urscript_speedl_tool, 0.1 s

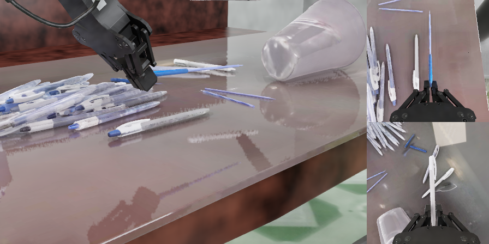R 100 37 809, -56 82 -11, -19 0 98, 9. L -38 99 451, 45 81 37, 64 0 -77, 4. Camera 160, 0 30 95, 100 1 0

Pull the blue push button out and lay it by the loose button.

speedl(in_tool([-0.023, 0.140, 0.068, -0.17, 0.02, 0.21]), a=5) # right
rq_move(255) # right
speedl(in_tool([-0.005, -0.006, -0.003, 0.00, 0.00, 0.00]), a=5) # left
rq_move(255) # left
